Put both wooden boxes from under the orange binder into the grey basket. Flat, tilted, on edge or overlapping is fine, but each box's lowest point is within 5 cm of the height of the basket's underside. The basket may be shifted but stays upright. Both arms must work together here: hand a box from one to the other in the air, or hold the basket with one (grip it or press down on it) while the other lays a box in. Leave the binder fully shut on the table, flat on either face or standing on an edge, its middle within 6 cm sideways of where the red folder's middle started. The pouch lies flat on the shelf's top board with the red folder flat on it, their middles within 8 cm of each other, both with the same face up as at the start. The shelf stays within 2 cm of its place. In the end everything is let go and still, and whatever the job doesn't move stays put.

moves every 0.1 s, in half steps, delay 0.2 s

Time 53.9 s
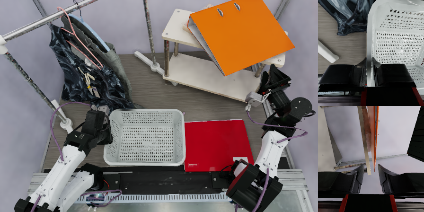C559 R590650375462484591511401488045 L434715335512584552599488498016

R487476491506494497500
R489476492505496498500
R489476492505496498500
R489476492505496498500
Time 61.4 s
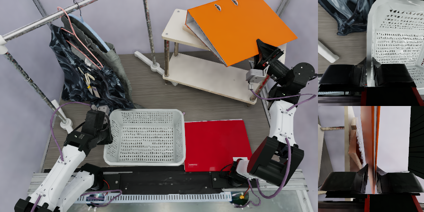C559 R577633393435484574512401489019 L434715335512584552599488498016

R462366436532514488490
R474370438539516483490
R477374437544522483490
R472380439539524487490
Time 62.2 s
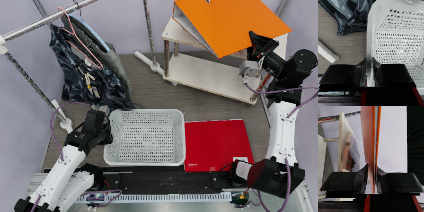C559 R563621387433488574515401497019 L434715335512584552599488498016

R474370431546528491490
R482378440545528493490
R474370427547522494490
R497372430549520493490
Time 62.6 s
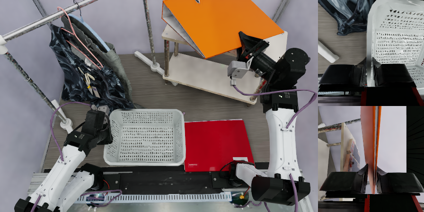C559 R552617382435490575515401499019 L434715335512584552599488498016

R516366438554522493490
R526364444558520493490
R530362448563518493490
R527360446563516493490
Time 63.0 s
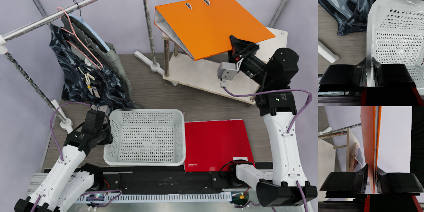C559 R547619379436495577514401505019 L434715335512584552599488498016

R520356442563512493490
R518356442566510492490
R516356441566508492490
R515352440566508492490
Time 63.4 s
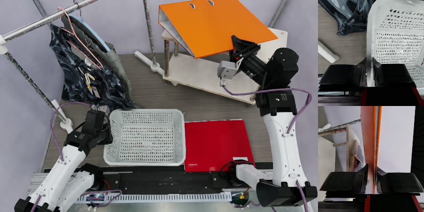C559 R548620380440497580514401507019 L434715335512584552599488498016

R515352440566508492490
R515352440566508492490
R515352440566508492490
R515352440566506492490
R500500500500500500490
R500500500
R500502504
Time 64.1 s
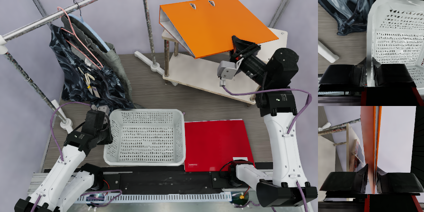C559 R549619380440496580514401506019 L434715335512584552599488498016

R503480504512500499490
R505468503515502501490
R505468503515502501490
R484456482514504503490
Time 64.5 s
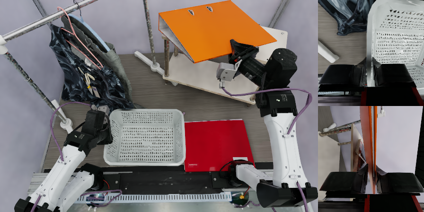C559 R548623380439502580512401512019 L434715335512584552599488498016

R465444463515506506490
R450432446514508508490
R463430443516508509490
R479418434520510513490
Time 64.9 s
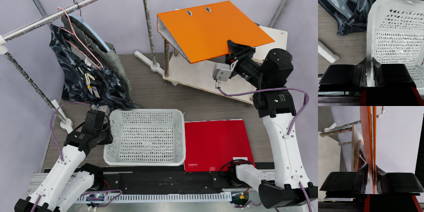C559 R544624378440504580511401513019 L434715335512584552599488498016

R493410430523512517490
R494400424526514519490
R499400436526512519490
R507394429531508523490
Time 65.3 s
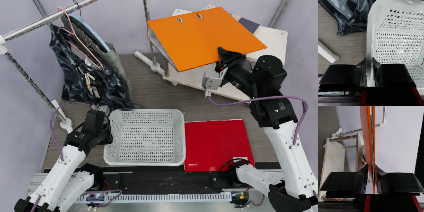C559 R536622369440507580509402516019 L434715335512584552599488498016

R513388425534504525490
R514382415537502529490
R516380424538502530490
R511382422538494534490
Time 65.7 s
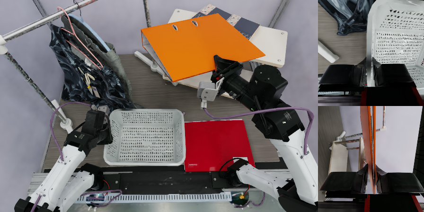C559 R531621358439509578508402517019 L434715335512584552599488498016

R508384422537488536490
R504388418536484538490
R493410417532478538490
R484432421528474536490
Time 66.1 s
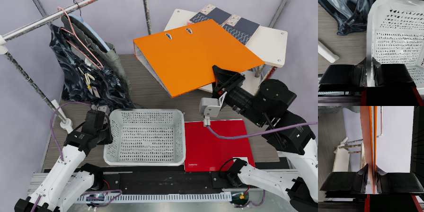C559 R528619346432506573508402516019 L434715335512584552599488498016

R480456432521476532490
R476480448516482525490
R472490460513488523490
R474498463511492522490
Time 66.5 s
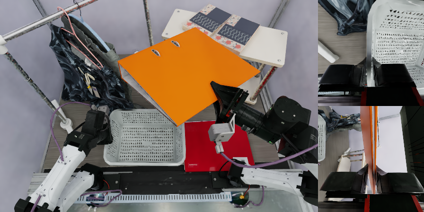C559 R524619330418501558509401515019 L434715335512584552599488498016

R484484482510500524490
R495490493506508522490
R504494497503516520490
R510514499500520513490
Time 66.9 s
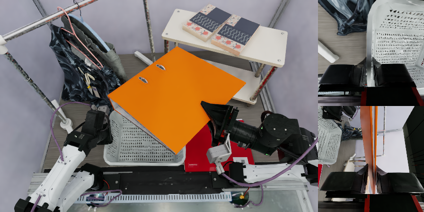C559 R518630320411508545499401516019 L434715335512584552599488498016

R508508498499518515490
R507524517497520510490
R512540536497524505490
R509548541497522501490
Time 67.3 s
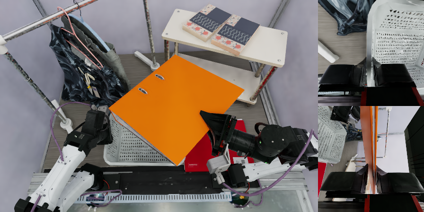C559 R519635316411511544495401514019 L434715335512584552599488498016

R509560539498518504490
R503562529498508508490
R498564524500502513490
R504554522502506517490
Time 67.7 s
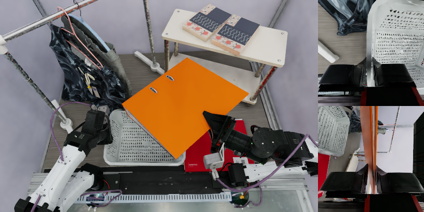C559 R524646322418518554489402516019 L434715335512584552599488498016

R513538526505512523490
R519528528510516524490
R510502524511514526490
R516494543513528527490
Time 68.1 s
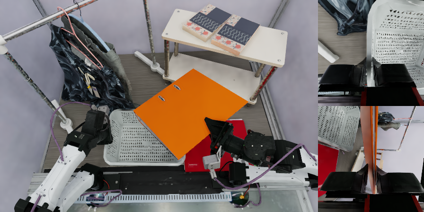C559 R529664325421525556483403520019 L434715335512584552599488498016

R519488558515540526490
R515484556516538525490
R526486569516548525490
R534482575521554525490
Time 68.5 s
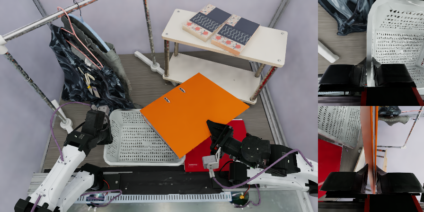C559 R532672328427527562483404522019 L434715335512584552599488498016

R525470563520546529490
R530474571525550529490
R537480575528552529490
R528478565527544526490
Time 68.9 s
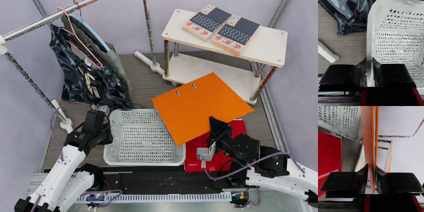C559 R537679336440528575485404524019 L434715335512584552599488498016

R540480574530548525490
R543472576531548526490
R534466571534542530490
R530466580533538527490
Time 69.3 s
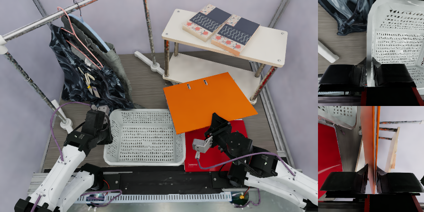C559 R542685344456526586489403523019 L434715335512584552599488498016

R519466587534532525490
R510460587536524526490
R507462592537518524490
R503458590539512524490
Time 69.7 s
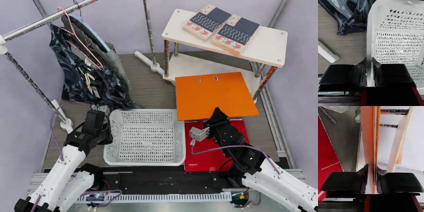C559 R547691355474524593494403523019 L434715335512584552599488498016

R503458586540506522490
R511468585540506519490
R521476582540504515490
R525480580539504512490
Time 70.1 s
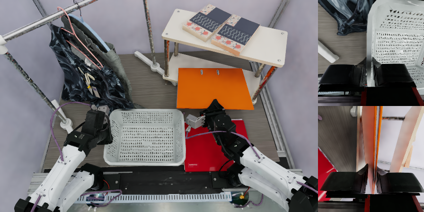C559 R548695368481522596498403522018 L434715335512584552599488498016

R528488574535502507490
R529498568532502504490
R527504560528502504490
R521496541525500504490
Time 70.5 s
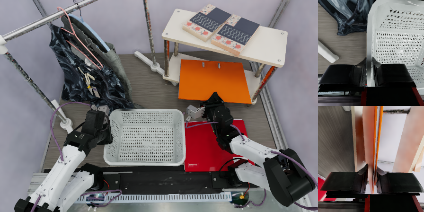C559 R551700381484517597501402517018 L434715335512584552599488498016

R515500526516500504490
R513504518511500506490
R512512516506500506490
R512518516502500505490
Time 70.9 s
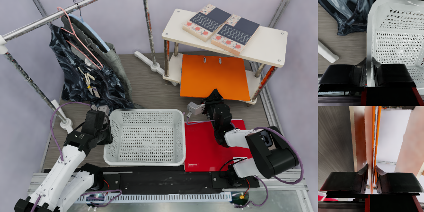C559 R553705388486513598501401514018 L434715335512584552599488498016

R511518513
R513520509498500504490
R511522508
R512524507495500504490
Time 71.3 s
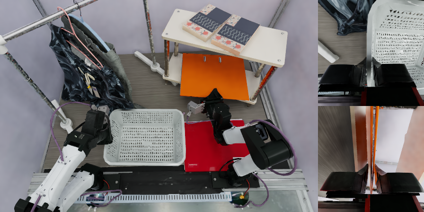C559 R553707390486513598501401514018 L434715335512584552599488498016

R512528507495500504490
R512530504493500505490
R512528502495500504490
R512524499495500504490
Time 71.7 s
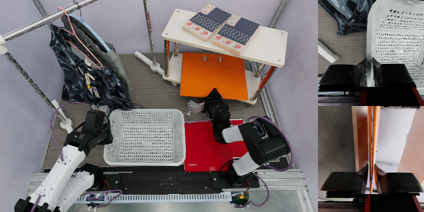C559 R554708392486514598501401515018 L434715335512584552599488498016

R512520499495500504490
R511516497497500505490
R511516497497500505490
R511516497497500505490
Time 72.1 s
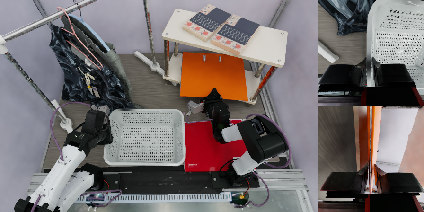C559 R554710392486515598501401515018 L434715335512584552599488498016

R511516497497500505490
R511516497497500505490
R511516497497500505490
R511514497497500505490
R509512496
R506510494
R504510493
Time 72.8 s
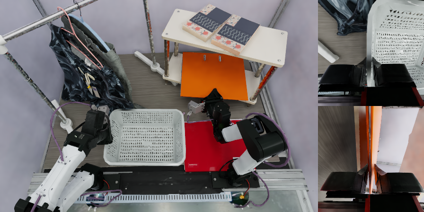C559 R554710393485515598501401516018 L434715335512584552599488498016

R504510493
R504510493
R504510493
R504510493
R504510493
R504510493
R504508493
R504508493
R507494504502500501490
R514464524512500499490
R518450535517500498490
R512450532517502498490
R505450523517502498490
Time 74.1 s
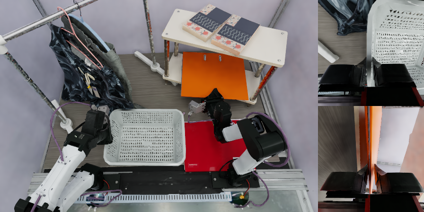C559 R556711394484515598502401516018 L434715335512584552599488498016

R500452513517500498490
R498452512517500498490
R498452512517500498490
R501452512517500498490
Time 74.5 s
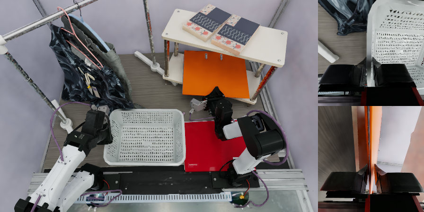C559 R557710396485515598502401516018 L434715335512584552599488498016

R501452512517500498490
R501452512517500498490
R499452511517500498490
R499452511517502498490
R499452511517502498490
R499452511517502498490
R499452511517500498490
R499452511517500498490
R499454511517500498490
R497454510517500498490
R499454511517500498490
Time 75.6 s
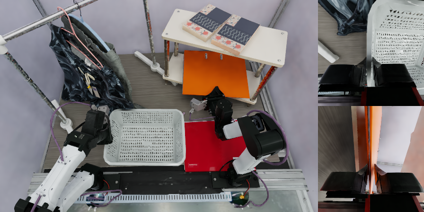C559 R557710396485515598502401516018 L434715335512584552599488498016

R499454511517500498490
R499454511517500498490
R500454509517502498490
R500454509517502498490
R498458508514500499490
R499460506514500499490
R500462504514500499490
R500462504514500499490
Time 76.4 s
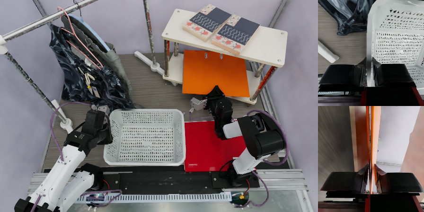C559 R557709396485515598501401515018 L434715335512584552599488498016

R500462504514500499490
R500462504514500499490
R500462504514500499490
R500462504514502499490
R500462504514502499490
R500464504514500499490
R500466504513500500490
R501466503512500499490
R498468504512500499490
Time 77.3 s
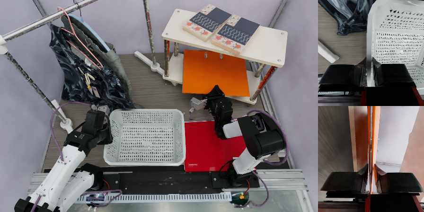C559 R557709397485514598501401514018 L434715335512584552599488498016

R499470502512500499490
R499470502512500499490
R499470502511500501490
R499470502511500501490
R499470502511500501490
R499470502511500501490
R499470502511500501490
R499496502509500500490
R499516502509500500490
R499532502506500501490
R500550500
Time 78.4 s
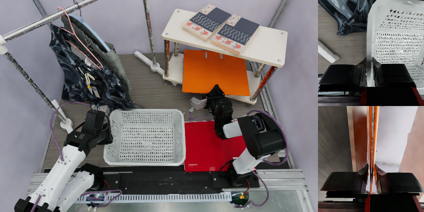C559 R556708397484512598501401512018 L434715335512584552599488498016

R501554494
R503556490493500501490
R502558488488500501490
R503560486487500500490
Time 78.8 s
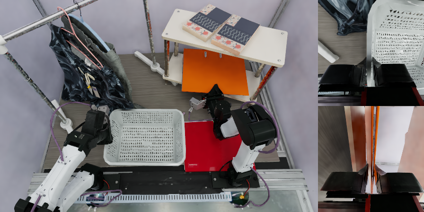C559 R556709399484506599501400506018 L434715335512584552599488498016

R503562486485500499490
R503566486483500498490
R504568484482500499490
R504566484480500498514
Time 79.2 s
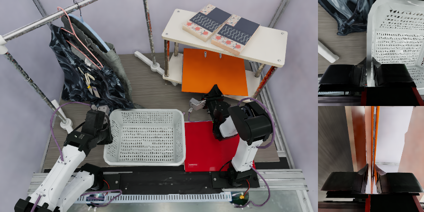C559 R556710399484504599502400504018 L434715335512584552599488498016

R504566484480500498500
R504564484479500497519
R504564484479500497507
R504560484479502500523
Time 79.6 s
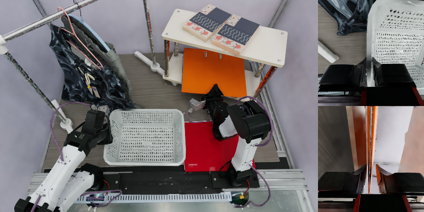C559 R556711399484504599502400504031 L434715335512584552599488498016

R504560484479502500520
R504562484478500499533
R506562485478502499520
R506562485478502499513
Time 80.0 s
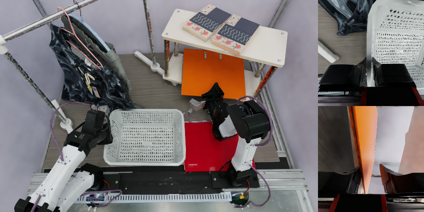C559 R556712399484504599502400504059 L434715335512584552599488498016

R504562484478500499500
R506562485478502499500
R504562484478502499500
R504562484478500499500
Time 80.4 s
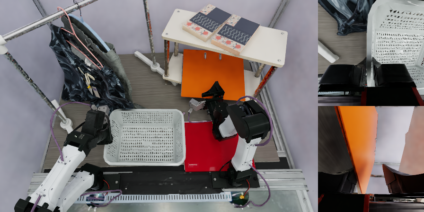C559 R556712399484504599501400504076 L434715335512584552599488498016

R504562484478502499500
R507562483478502499500
R504562484478500499500
R507562483478502499500
R506562485478502499500
R504562484478500499500
R504562484478502499500
R504562484478502499500
R500500500500500500500
R500500500
hold
R497506496
R502512492
R503510495
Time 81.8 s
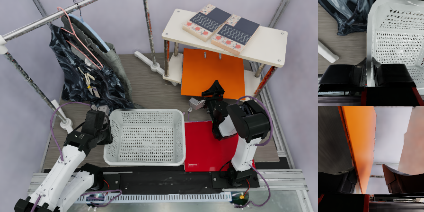C559 R556710400484502599501400502076 L434715335512584552599488498016

R501504498499500502500
R500502500
hold
R500508496
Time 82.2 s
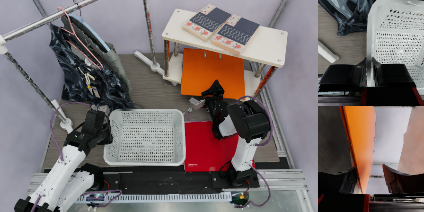C559 R556710401484502599501400502076 L434715335512584552599488498016

R501512494
R501512494
R499512493
R499512493
